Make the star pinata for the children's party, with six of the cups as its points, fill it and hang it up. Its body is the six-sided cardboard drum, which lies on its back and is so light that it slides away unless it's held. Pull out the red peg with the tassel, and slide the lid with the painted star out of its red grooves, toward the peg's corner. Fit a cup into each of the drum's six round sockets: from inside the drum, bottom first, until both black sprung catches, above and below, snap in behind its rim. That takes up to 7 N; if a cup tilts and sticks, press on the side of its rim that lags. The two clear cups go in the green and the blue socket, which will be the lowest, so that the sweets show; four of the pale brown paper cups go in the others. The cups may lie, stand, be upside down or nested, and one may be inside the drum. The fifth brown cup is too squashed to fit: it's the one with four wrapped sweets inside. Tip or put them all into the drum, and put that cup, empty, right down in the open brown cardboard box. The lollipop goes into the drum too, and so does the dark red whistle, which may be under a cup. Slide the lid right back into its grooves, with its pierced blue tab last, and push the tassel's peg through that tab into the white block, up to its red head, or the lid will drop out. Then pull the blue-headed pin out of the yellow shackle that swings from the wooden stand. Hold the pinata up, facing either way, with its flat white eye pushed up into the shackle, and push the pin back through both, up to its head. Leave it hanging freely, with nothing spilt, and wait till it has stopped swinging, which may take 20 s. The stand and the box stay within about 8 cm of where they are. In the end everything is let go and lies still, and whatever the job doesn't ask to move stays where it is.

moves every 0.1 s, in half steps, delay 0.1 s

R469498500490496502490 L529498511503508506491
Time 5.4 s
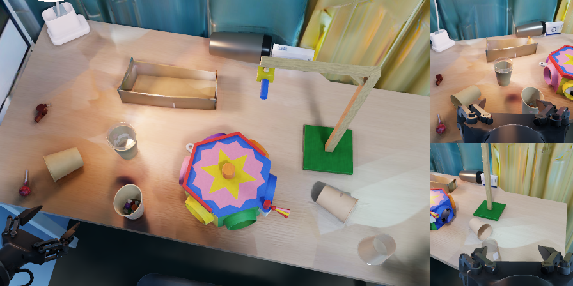C566 R622715274486558580598498519090e565696159 L426718311534560572591499458089e400673170

R441494499480490504490 L556498524508518511491
R423490503478484502493e552442453 L575494528511522512494
R455494501485490499500e544442453 L546496516505512507500e457492529
R452500495482490500490 L550494515505514505491e448490537
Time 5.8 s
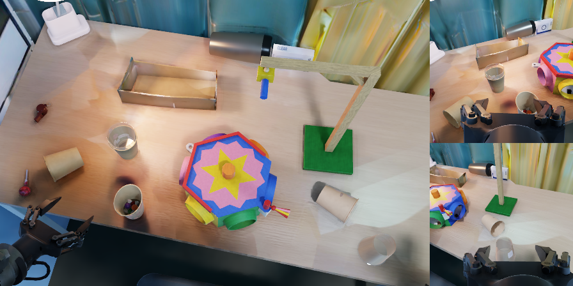C566 R612714275480566572597503524080e571688153 L435718315537560572586508450081e395674176

R438498496478490502490 L561498521506520511491
R422498495474484501493e649250428 L574494526509522513494
R444514482476486501500 L546494516505512507500
R442516485478484500492 L542496516505514505493e461498550
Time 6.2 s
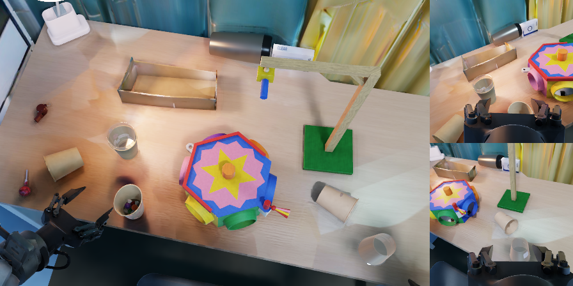C566 R601712276475573564596508529071e590658142 L446717319540559570579516441073e385674186

R436504498482490501492e582368525 L549502523506518509493e445496574
R420502499478486500494e593352547 L558504525504522511495
R444508493482488501500 L538504515501514506500
R445512502490490500500 L530504519503514506500
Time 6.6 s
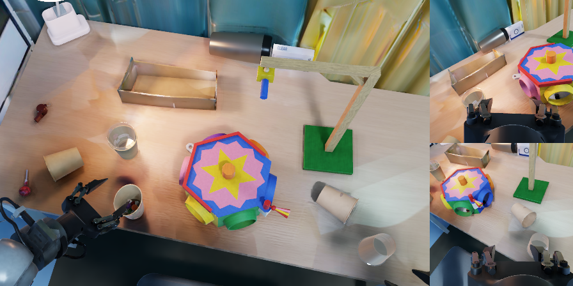C566 R589712276470580552593513534063e605634146 L455717323545560566570523432066e376674199

R440510516492494502500e548454548 L535510524502520508500e459488583
R420508518493490503500e557452562 L540510527502524510500e454482601
R447510508494492501500 L524508520502514508500
R448514516500496502500 L522510518499514506500
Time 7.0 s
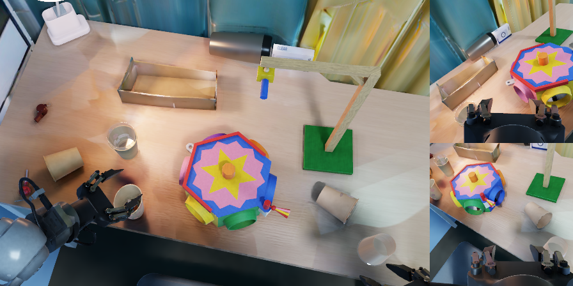C566 R578713279467582547592516536063e614626156 L462718328550561561559527424066e370673215

R445516531506500501500e536486550 L527514521497520507500
R427518535507496503500e543484563 L528514529500522508500e474472595
R448518514 L518510519499514506500e479470567
R453520519507498503483 L514512518499516506500
